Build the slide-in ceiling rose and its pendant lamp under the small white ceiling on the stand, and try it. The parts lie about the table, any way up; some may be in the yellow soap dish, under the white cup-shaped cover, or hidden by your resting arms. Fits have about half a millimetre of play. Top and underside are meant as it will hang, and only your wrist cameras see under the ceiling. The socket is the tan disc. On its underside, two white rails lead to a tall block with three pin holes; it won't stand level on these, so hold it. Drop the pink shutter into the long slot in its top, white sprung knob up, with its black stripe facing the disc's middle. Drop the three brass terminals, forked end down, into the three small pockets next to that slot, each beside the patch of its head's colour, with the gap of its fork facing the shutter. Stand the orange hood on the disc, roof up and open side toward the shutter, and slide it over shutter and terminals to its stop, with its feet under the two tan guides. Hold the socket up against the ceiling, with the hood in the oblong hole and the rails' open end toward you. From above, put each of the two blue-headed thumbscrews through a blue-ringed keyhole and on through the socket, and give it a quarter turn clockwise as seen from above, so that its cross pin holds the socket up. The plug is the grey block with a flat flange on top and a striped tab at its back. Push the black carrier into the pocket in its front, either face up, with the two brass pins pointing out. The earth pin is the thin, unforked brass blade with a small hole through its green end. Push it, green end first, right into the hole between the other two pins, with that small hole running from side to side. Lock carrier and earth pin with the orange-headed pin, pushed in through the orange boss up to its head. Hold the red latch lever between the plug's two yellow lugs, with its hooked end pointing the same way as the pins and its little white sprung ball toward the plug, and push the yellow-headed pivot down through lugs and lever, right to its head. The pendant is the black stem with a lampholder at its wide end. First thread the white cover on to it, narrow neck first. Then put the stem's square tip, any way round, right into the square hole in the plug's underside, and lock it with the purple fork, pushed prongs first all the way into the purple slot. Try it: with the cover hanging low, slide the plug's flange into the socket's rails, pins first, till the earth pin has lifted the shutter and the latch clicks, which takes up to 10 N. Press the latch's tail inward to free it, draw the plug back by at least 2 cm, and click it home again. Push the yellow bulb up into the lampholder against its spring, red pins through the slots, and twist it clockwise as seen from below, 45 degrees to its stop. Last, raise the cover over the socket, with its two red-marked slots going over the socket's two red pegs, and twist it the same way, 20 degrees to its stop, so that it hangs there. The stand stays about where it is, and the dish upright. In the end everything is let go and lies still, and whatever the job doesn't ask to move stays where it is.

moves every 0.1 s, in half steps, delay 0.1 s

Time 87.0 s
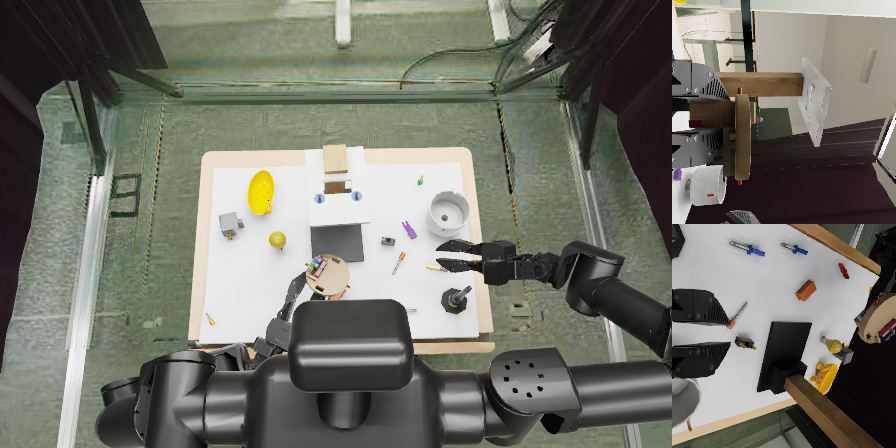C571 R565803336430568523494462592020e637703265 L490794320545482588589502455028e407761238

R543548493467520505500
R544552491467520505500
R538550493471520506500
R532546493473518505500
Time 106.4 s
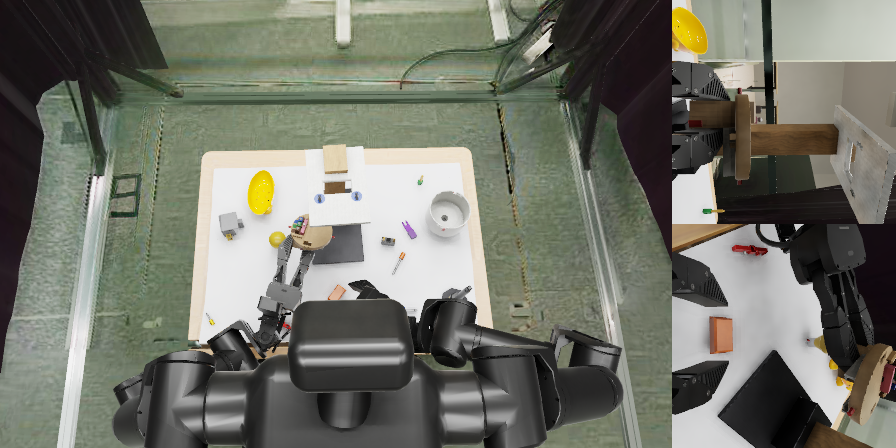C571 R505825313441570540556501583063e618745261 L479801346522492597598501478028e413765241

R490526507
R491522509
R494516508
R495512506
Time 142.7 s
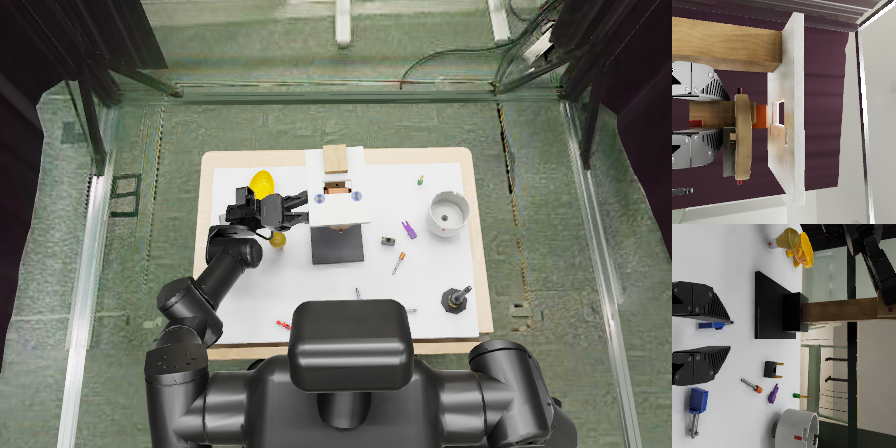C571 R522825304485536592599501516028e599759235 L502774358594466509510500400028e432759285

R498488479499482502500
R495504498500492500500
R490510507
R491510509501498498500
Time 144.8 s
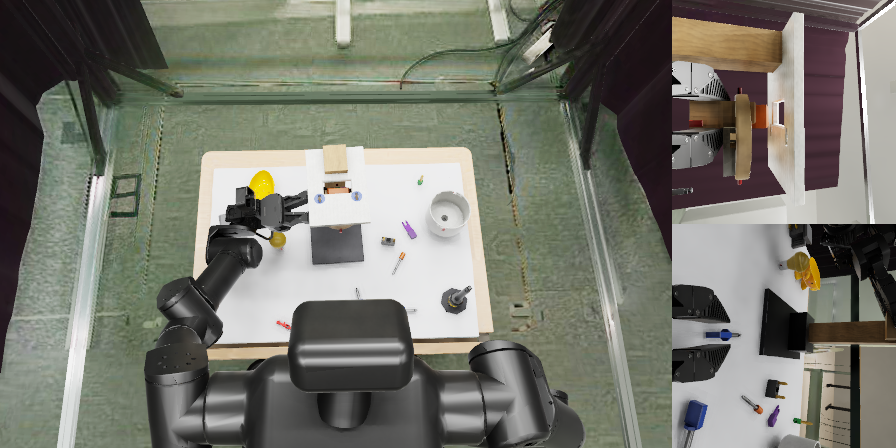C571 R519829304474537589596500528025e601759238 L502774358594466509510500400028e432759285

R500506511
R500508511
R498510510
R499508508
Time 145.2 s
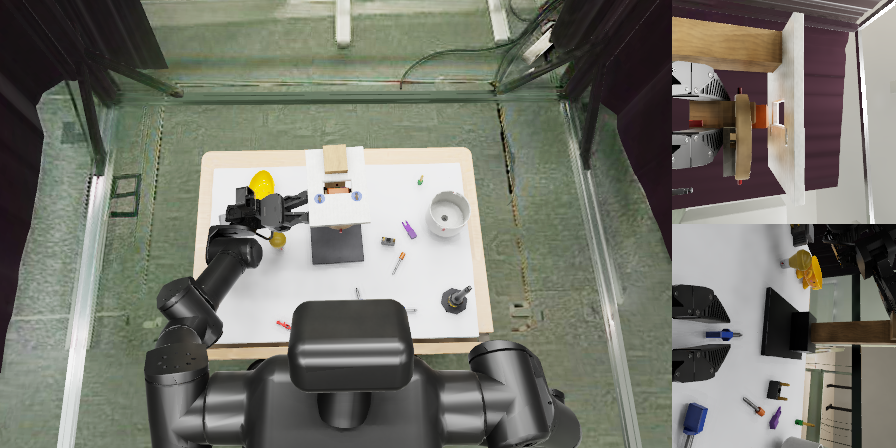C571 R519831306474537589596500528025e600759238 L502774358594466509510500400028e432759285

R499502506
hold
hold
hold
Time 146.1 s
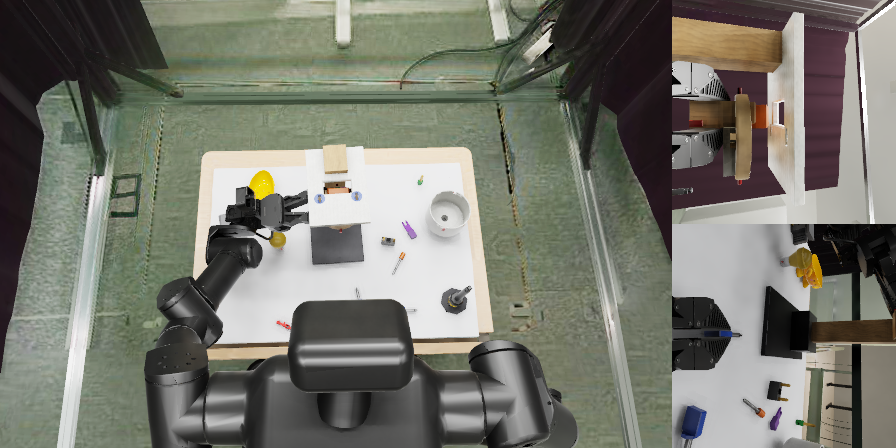C571 R518831307474537589596501528008e599760239 L502774358594466509510500400028e432759285

R503500499500500500494
R503500499500500500494
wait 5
R502498501496500514494
R503496499491500529494
R507500499490500533494
R506502496490500531494
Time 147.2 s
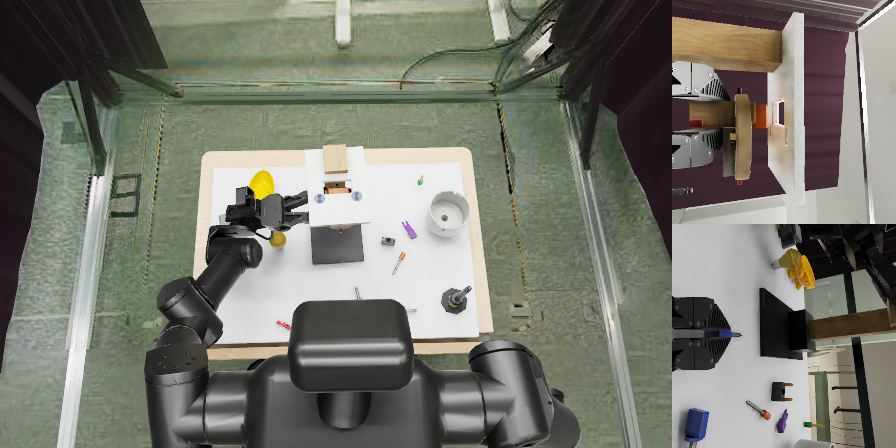C571 R518830308469536588595515527008e600759239 L502774358594466509510500400028e432759285

R504502495490500531494
R502504495490500533494
R504506495490500533494
R502506495490500533494
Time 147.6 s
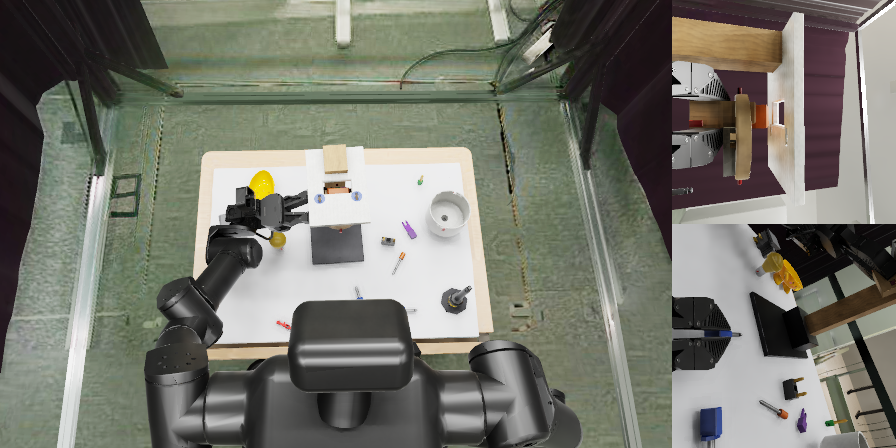C571 R519830308461533586588539525008e601759238 L502774358594466509510500400028e432759285

R500504496490500533494
R499502497490498533494
R497496497491498533494
R501490498491500533494e507494490
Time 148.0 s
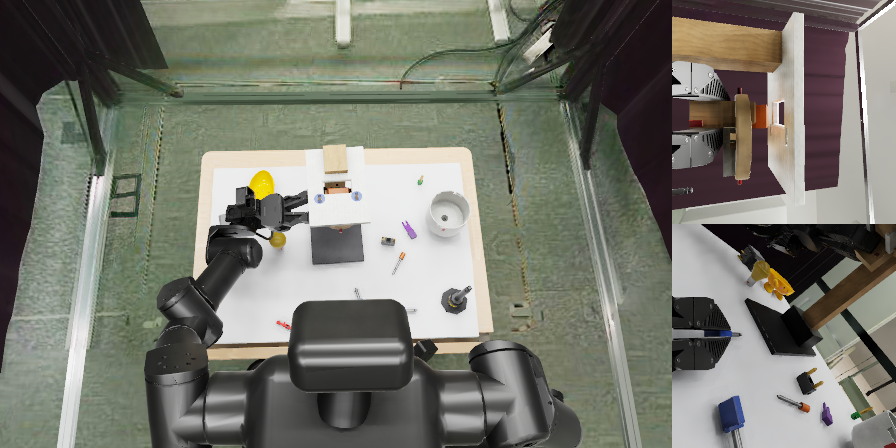C571 R520831308453529583576561522008e601759238 L502774358594466509510500400028e432759285

R499488497491500533494
R503490499490500533494
R501494498494500519494
R498496499498500505494
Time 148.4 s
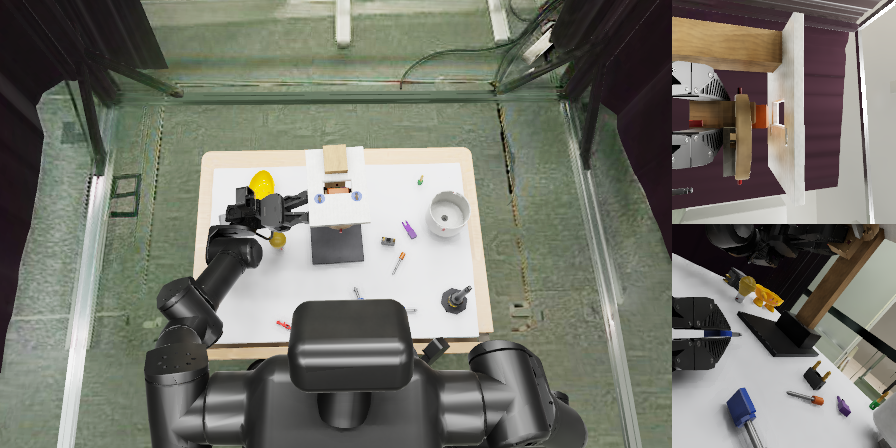C571 R520829308447523581560578518008e602758237 L502774358594466509510500400028e432759285

R497500497
hold
R499500497500500500516
R501500498500500500516
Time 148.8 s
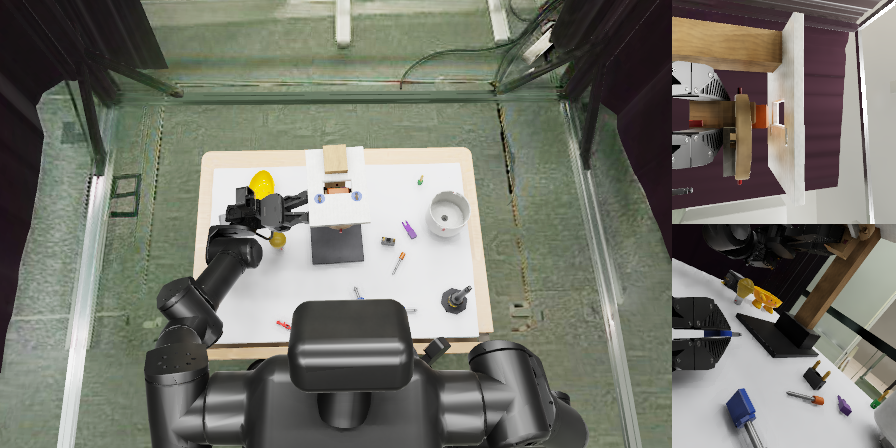C571 R520829308446522581559579517008e603757237 L502774358594466509510500400028e432759285

R500500500500500500513
R498500499500500500506
R505490489
R512482479
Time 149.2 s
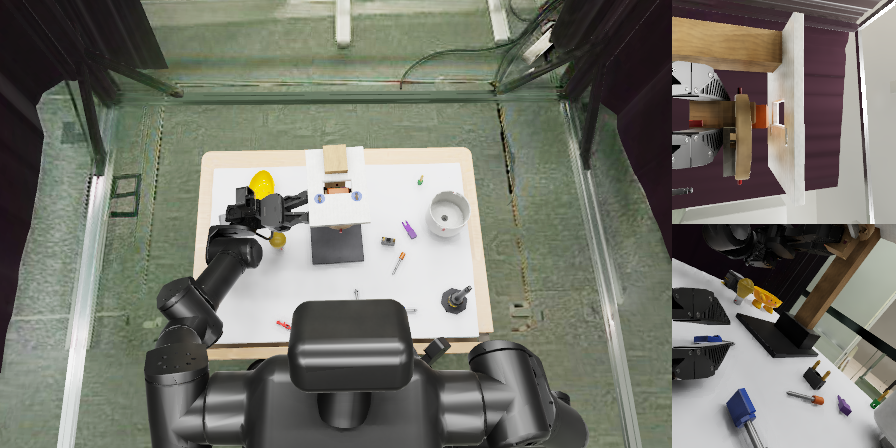C571 R520828308446522582559579517022e603757237 L502774358594466509510500400028e432759285

R517480473
R514482469
R506490481
R500498489
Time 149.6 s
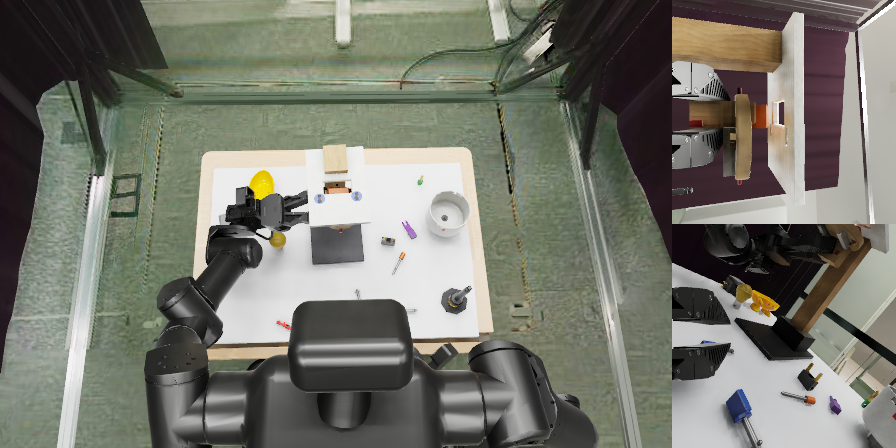C571 R524825304447522582559579518022e607755235 L502774358594466509510500400028e432759285

hold
hold
hold
hold
hold
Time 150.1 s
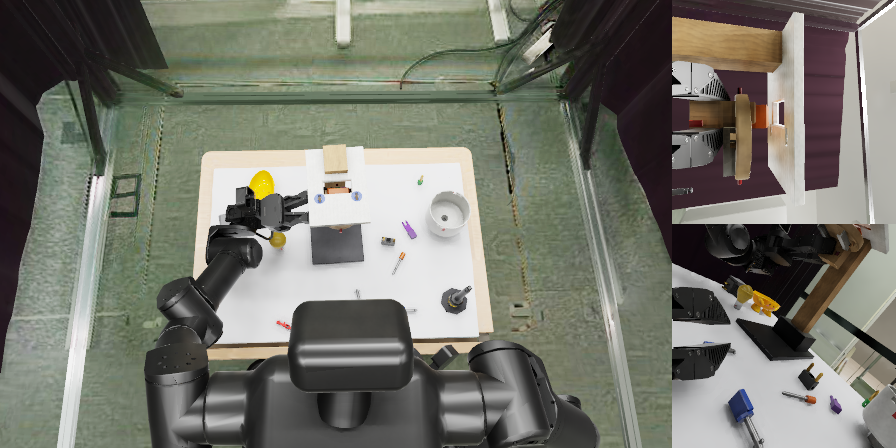C571 R524824303447522582559579517022e607754235 L502774358594466509510500400028e432759285

hold
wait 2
R511488509495498487519
R523476517491496472519
R526470538490488469514
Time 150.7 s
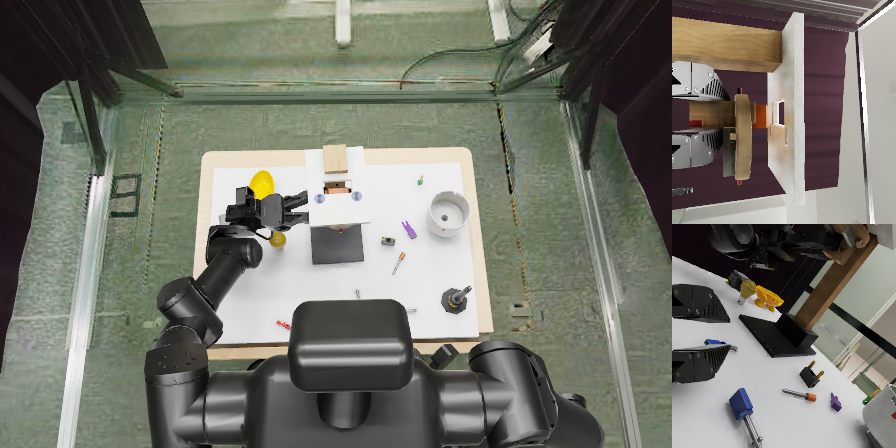C571 R525824303448529580565575515031e610752237 L502774358594466509510500400028e432759285

R522474554489484471505
R515482564494482471500
R504488563498480471500
R496494542505480469500
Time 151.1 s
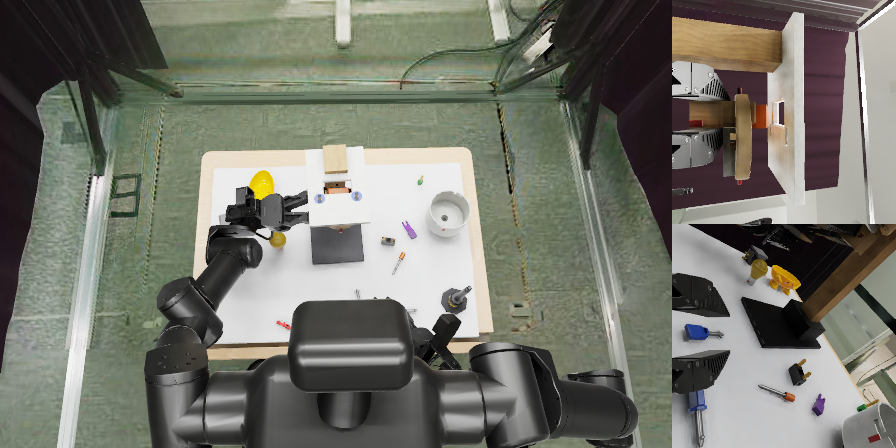C571 R529822311448547571578560518040e622742248 L502774358594466509510500400028e432759285

R490494526510482469500
R484498501509486467500
R481496489510488467500
R477494474512490468500
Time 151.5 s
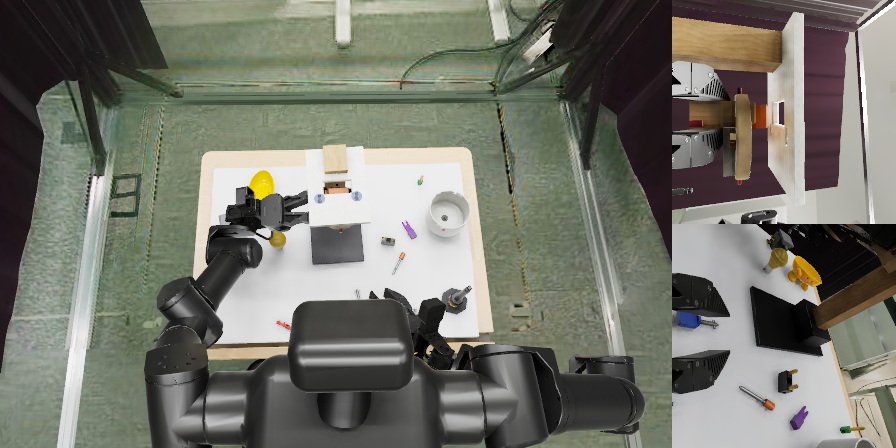C571 R528822314453556568588538530040e624740253 L502774358594466509510500400028e432759285

R475494467512492468500
R474494464509494471500
R478496470508496477500
R480494476507496484500e483520484
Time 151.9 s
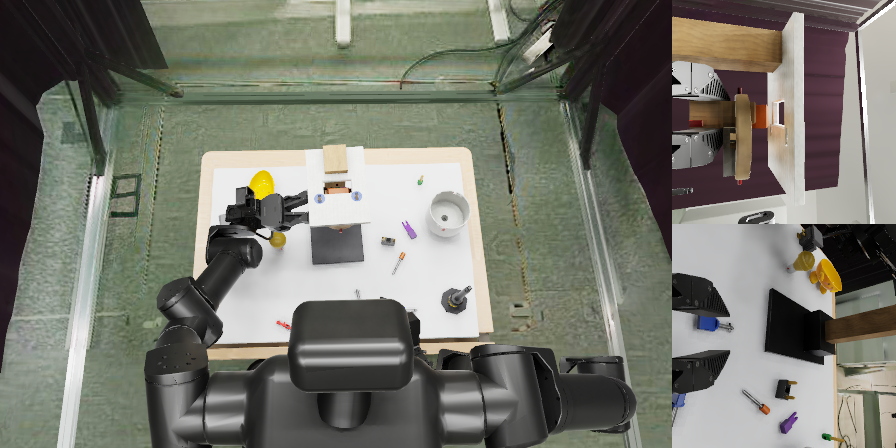C571 R524821308463561570592514536040e622743253 L502774358594466509510500400028e432759285

R486498483503498488500e487514485
R491504491501500492500
R489508500502500495500
R491514500502500495500
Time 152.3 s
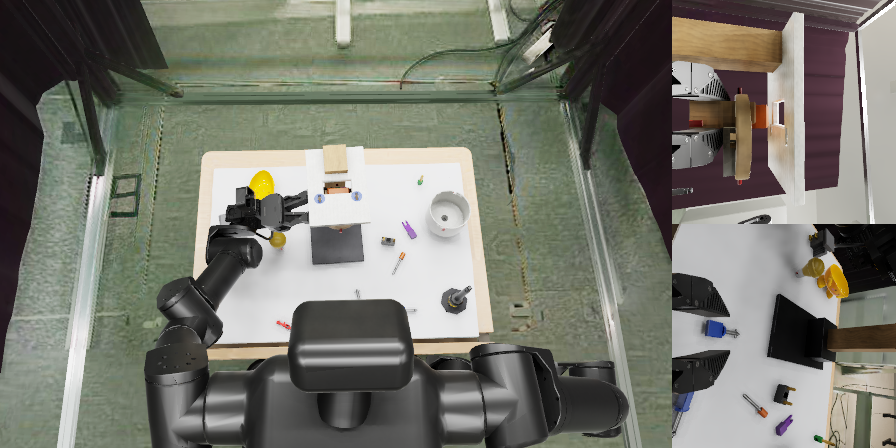C571 R522821305467561572592506538040e619746251 L502774358594466509510500400028e432759285

R491514500502500495500
R491514500502498495500
R493512501502498495500
R497506503
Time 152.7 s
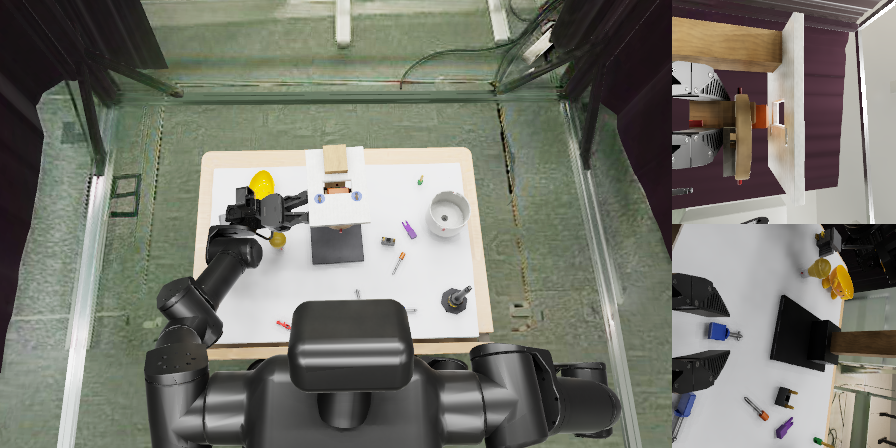C571 R521824304469562572592502538040e617748251 L502774358594466509510500400028e432759285

hold
hold
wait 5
R496512505500510500500
R492524507500520500500
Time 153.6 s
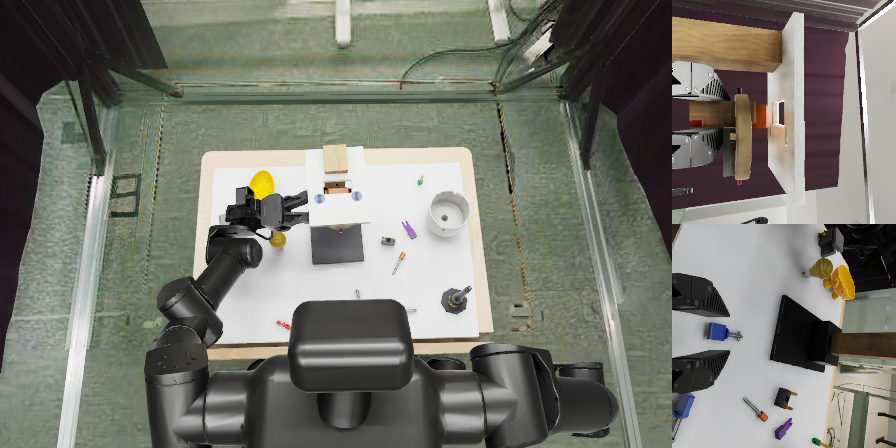C571 R520825305471561573593500537040e615750250 L502774358594466509510500400028e432759285

R488528508499522502500
R490526507499520502500
R493518506500514500500
R496516505500506500500
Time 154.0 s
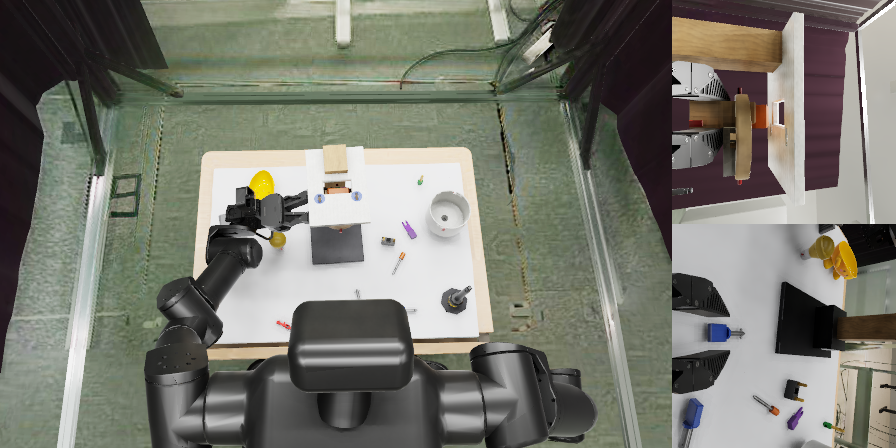C571 R519829306481561577597500524040e608756248 L502774358594466509510500400028e432759285

R499514506
R499512506
R499512508
R499512508
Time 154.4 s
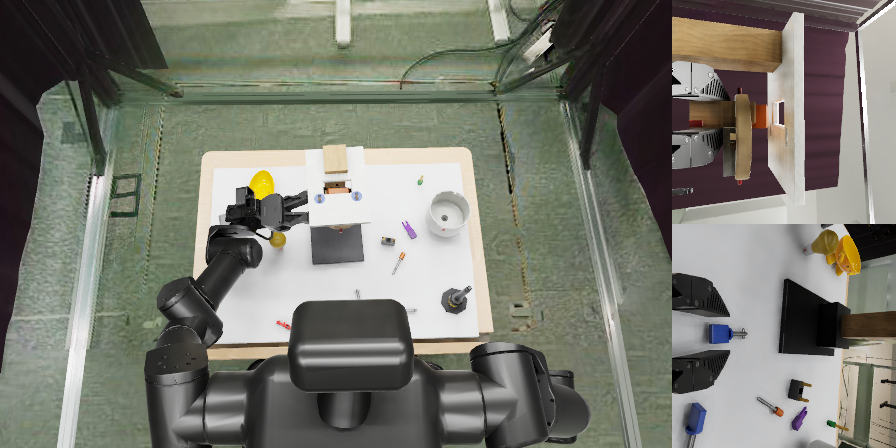C571 R518832307482561577597500523040e605757247 L502774358594466509510500400028e432759285

R500512511
R499506508
R500502504
hold
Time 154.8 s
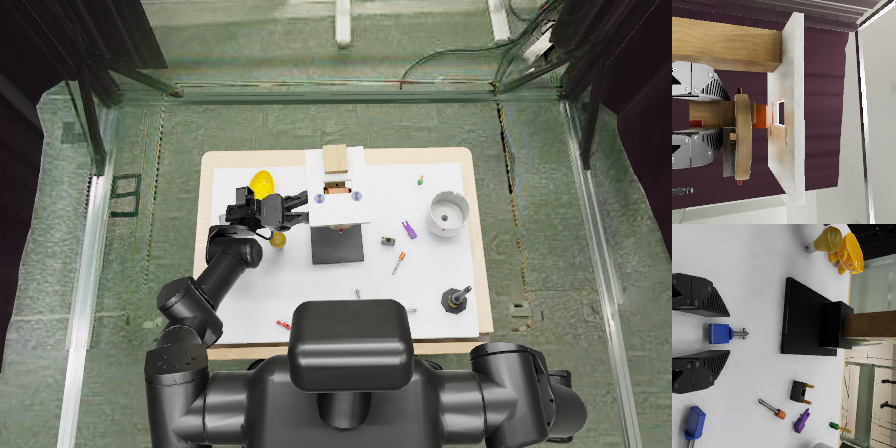C571 R518834308482561577597500523040e604758248 L502774358594466509510500400028e432759285

hold
R499498502499502502471
R499498502499502502471
R500500500500500500478
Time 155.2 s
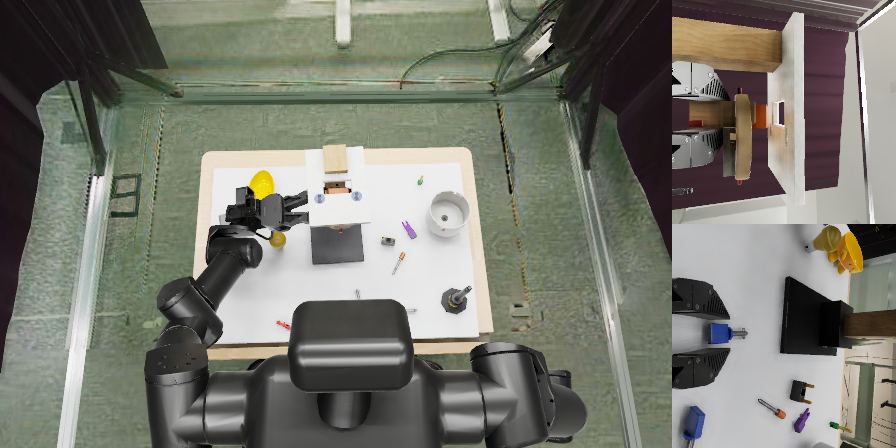C571 R518834309482561577597500522029e604758248 L502774358594466509510500400028e432759285

R500500500500500500488
R500500500500500500488
R500500500500500500488
R501500498
R501500498
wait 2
R499476502501496498490
R499454502500494496490
R496456509500484489490
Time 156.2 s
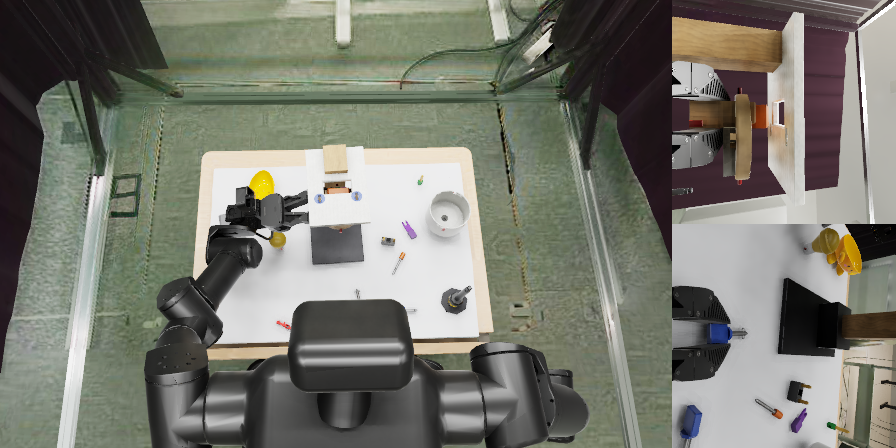C571 R518831309482561577597499524023e605757249 L502774358594466509510500400028e432759285

R492470514502472481490
R493478516502468477490
R493482516502468477490
R491484516503468479490
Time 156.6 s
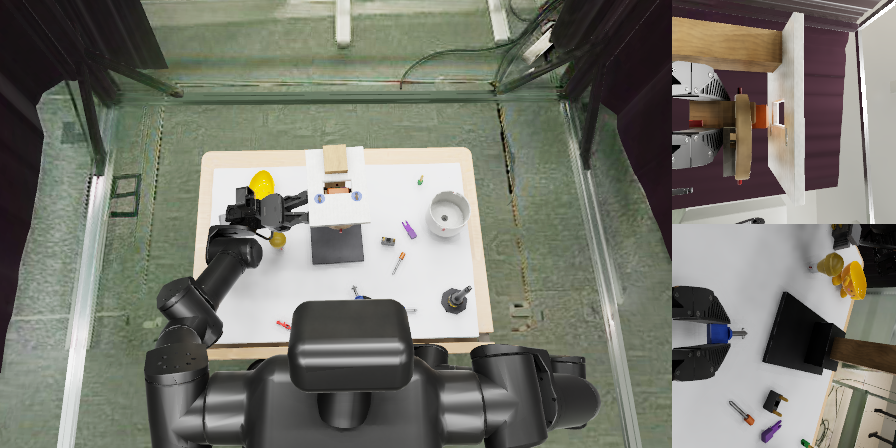C571 R517826310477564573590486541023e610754255 L502774358594466509510500400028e432759285

R493486516505468480490
R493484516505468478490
R495484515505468478490
R493482516505466480490
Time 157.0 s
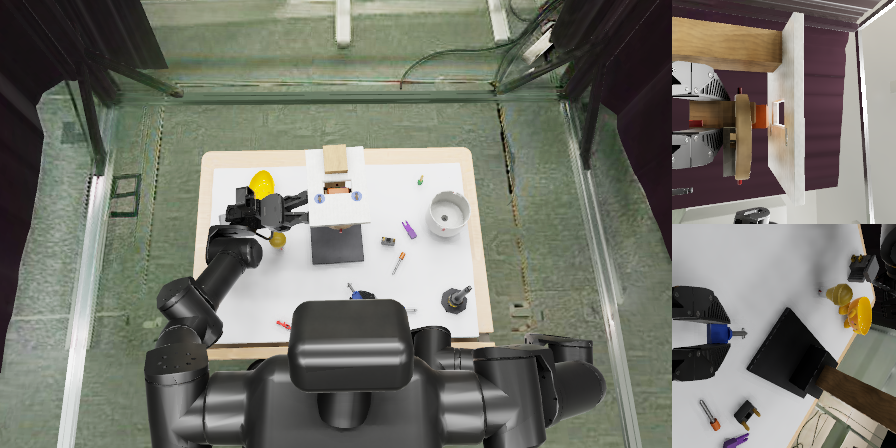C571 R515824313470567568575472560023e612750263 L502774358594466509510500400028e432759285

R495482515505466480490
R495478515506468481490e508482530
R496478514509468480490e507484527
R496478514508466482490
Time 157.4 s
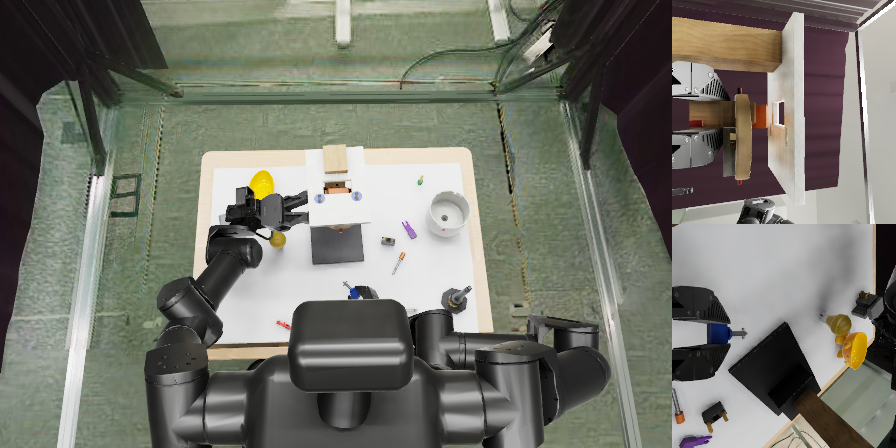C571 R514821315465570562553460575023e614747270 L502774358594466509510500400028e432759285

R496476514508466482490
R498474514508466482490
R494472513508466482490
R498472514510466483490
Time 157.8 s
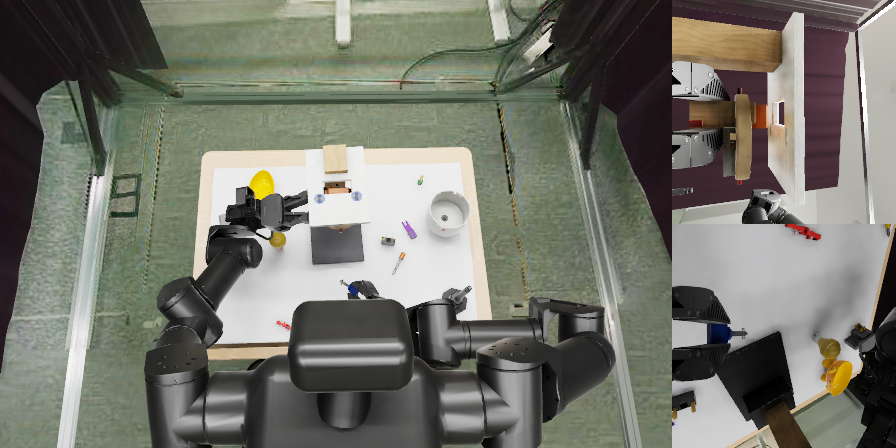C571 R513817316459572556528451583023e615742278 L502774358594466509510500400028e432759285

R497470512510466483490
R500470509510466483490
R498468510511466485490
R500468511511466485490
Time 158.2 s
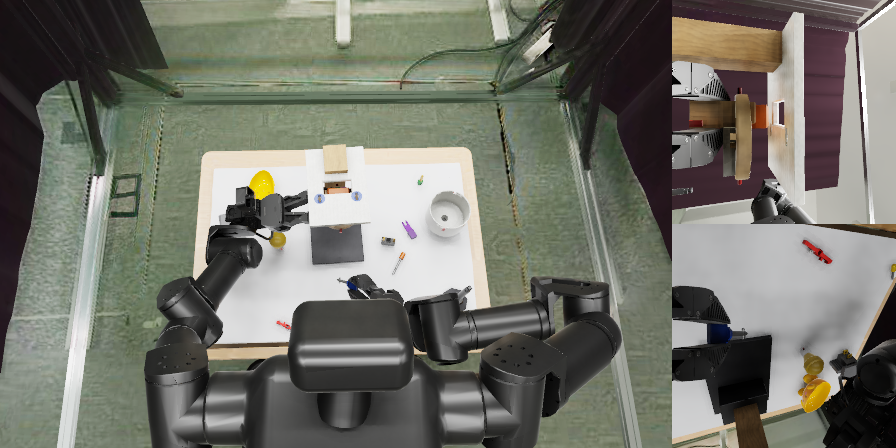C571 R511812318455573550501444583023e616734287 L502774358594466509510500400028e432759285

R501468512512464483490
R501464512513464486490
R502462510513466486490
R503462508513466486490
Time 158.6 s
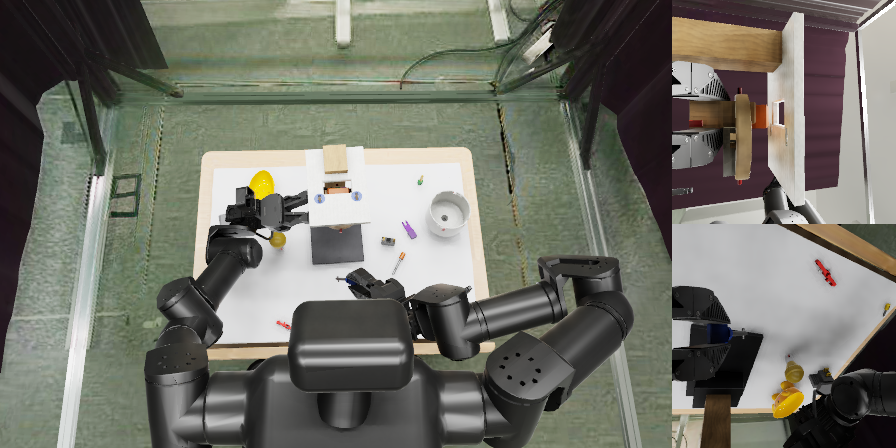C571 R511806319450575544474439575023e618723294 L502774358594466509510500400028e432759285

R500460509513464486490
R504460511515466487490e517438506
R503458512516466490490e521442497
R503460508513466491490
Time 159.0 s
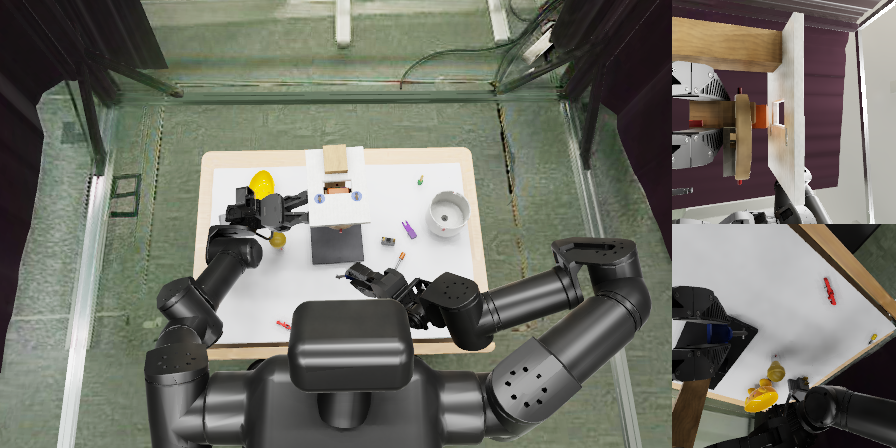C571 R510798320446576537451436559023e620710298 L502774358594466509510500400028e432759285

R505456513514466489490
R506454516516466490490
R503452517518466490490
R505454518518468490490
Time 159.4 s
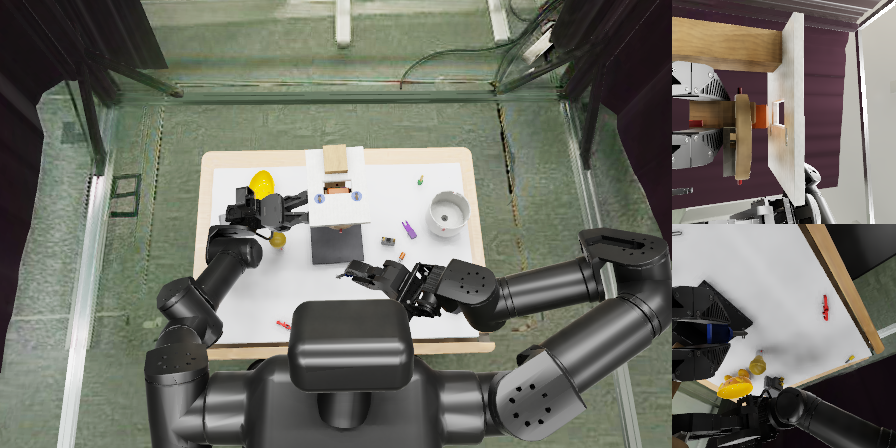C571 R510790320443576530434436538023e624699296 L502774358594466509510500400028e432759285

R504450515517468492490
R504448515519468493490e519470473
R503446517519466493490
R501444518518466495490
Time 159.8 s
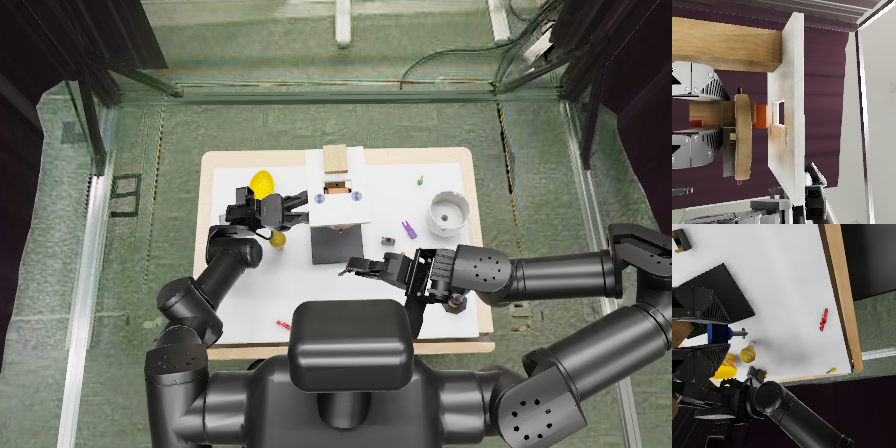C571 R510781320440577523423437512023e627691292 L502774358594466509510500400028e432759285

R499442522520468496490
R500442520520468496490
R499442517520466496490
R498440519521466497490
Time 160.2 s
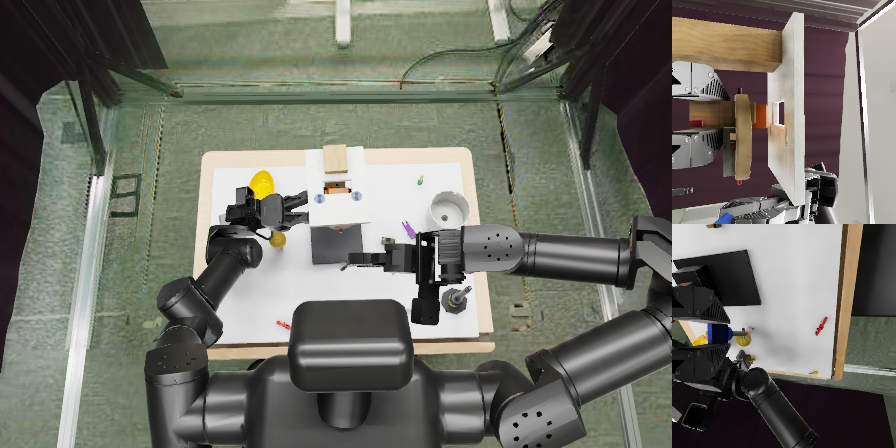C571 R510770322438577517421440486024e627685290 L502774358594466509510500400028e432759285

R497440516521466497490e494474504
R495440515521466497490e491474505
R493438516521466498490
R494440517521468498490
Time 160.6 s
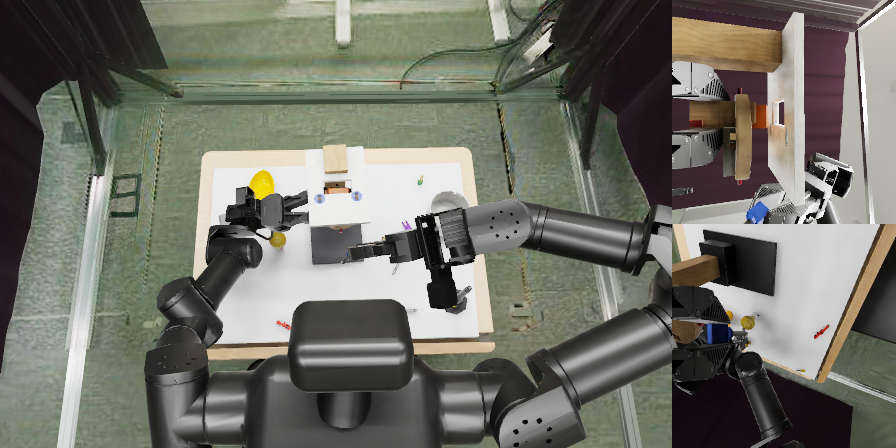C571 R510759323436576511427445459024e625679291 L502774358594466509510500400028e432759285

R494440519521468498490
R492442518521466497490
R491442520523466497490
R489444519522466499490
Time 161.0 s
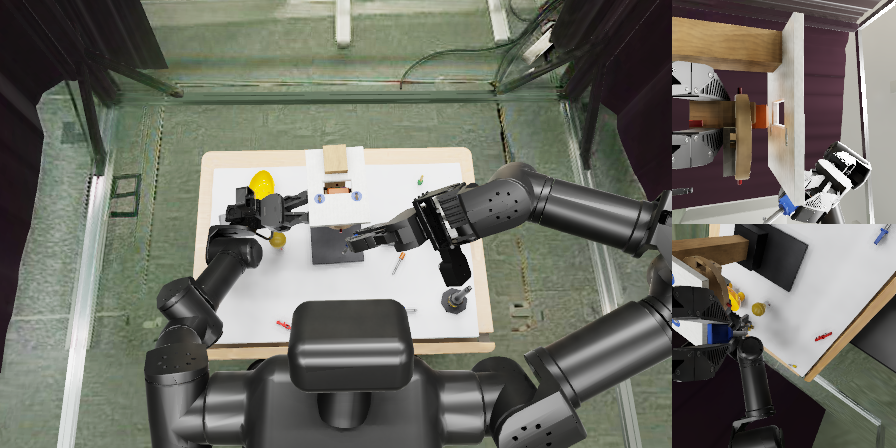C571 R509748326436576506440454435024e621672294 L502774358594466509510500400028e432759285

R488446521521468498490
R487450525521468497490
R484450526521466497490
R481456527521466497490
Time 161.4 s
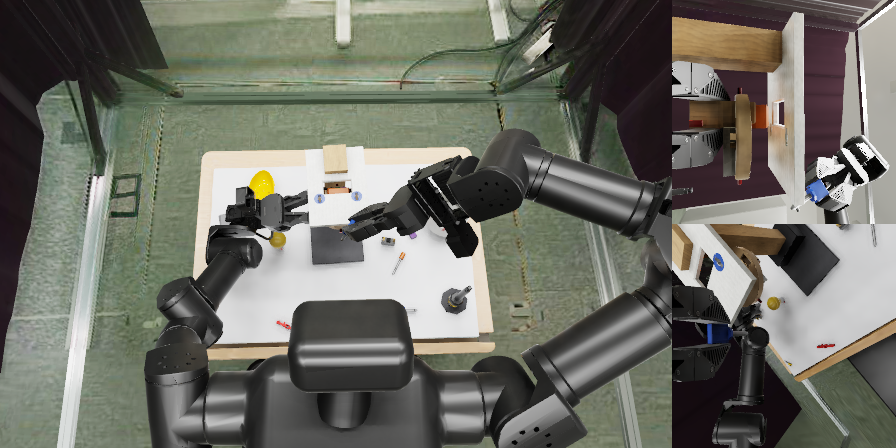C571 R507738330436577501457465416024e615665297 L502774358594466509510500400028e432759285

R479460528522468495490e464484526
R475468530520468494490e459486527
R470474532518466495490
R469486539519468491490
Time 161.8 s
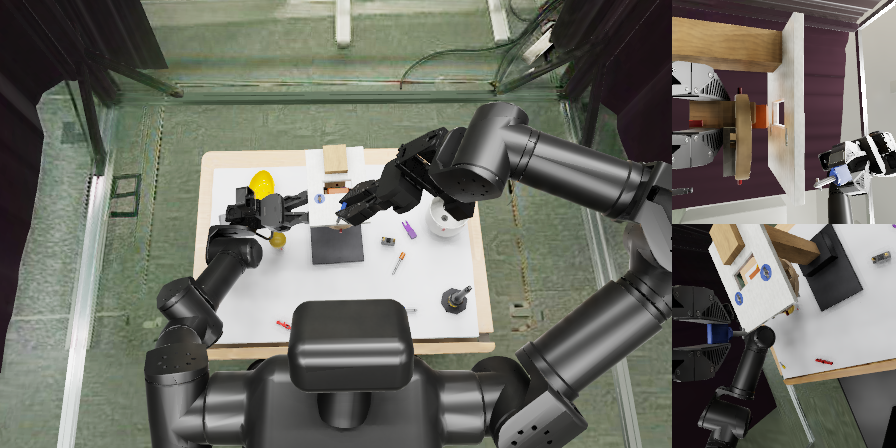C571 R503731336439579498478480404024e607661302 L502774358594466509510500400028e432759285

R466492542519468491490
R464502541516470490490
R468512536513476491490
R473514530510482492490
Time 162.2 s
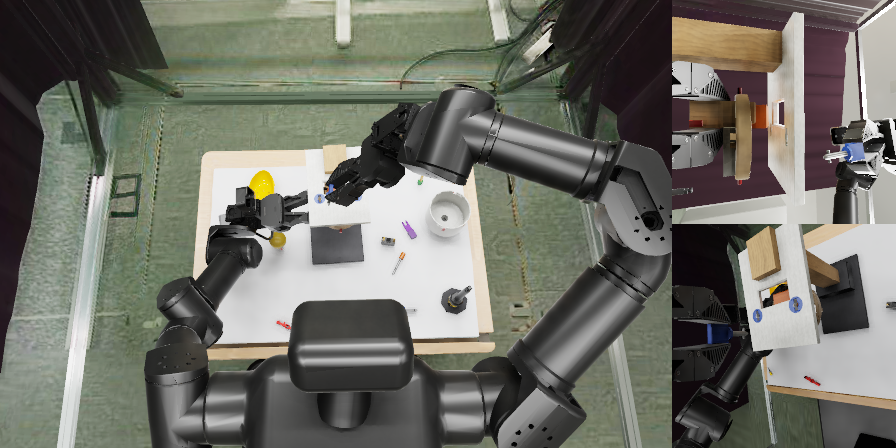C571 R497730345446584496499494400024e597657307 L502774358594466509510500400028e432759285

R485510518504490495490
R491514511502494496490
R494520508
R494522504501496498490
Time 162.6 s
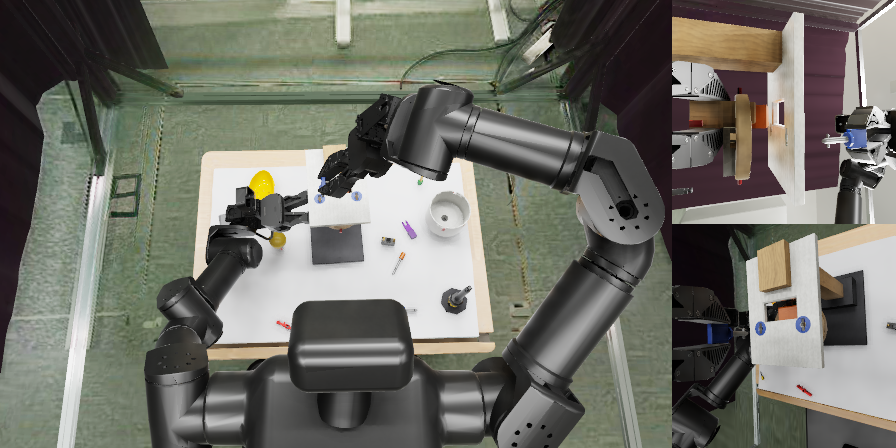C571 R494732348449586495506498400024e591657310 L502774358594466509510500400028e432759285

R496520505
R496518505501498498490
R496516505501498498490
R496514505503496499490
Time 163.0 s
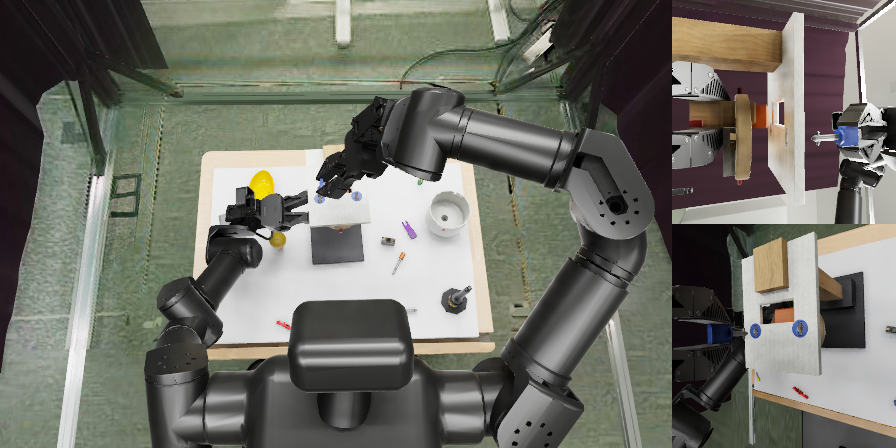C571 R493736349450586495508499400024e589658312 L502774358594466509510500400028e432759285

R496514505
R497510501
R500506500
hold
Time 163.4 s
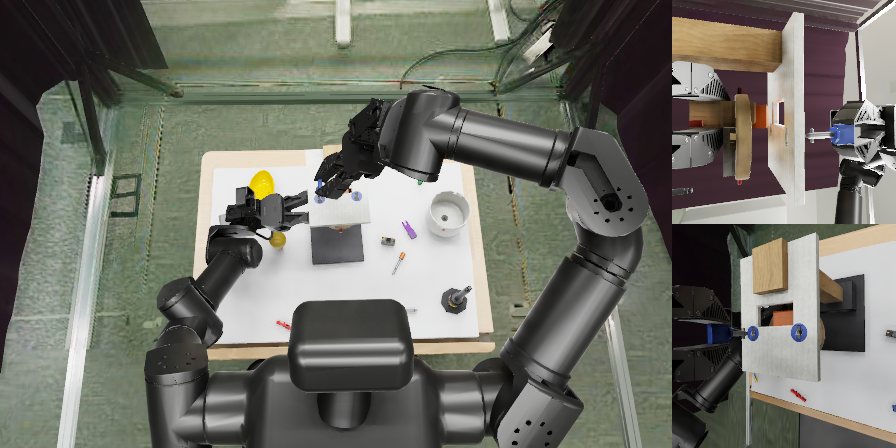C571 R492738350450587495510500400024e588659312 L502774358594466509510500400028e432759285

hold
L499490502
L499482502
L498478499498502499490
L500480496
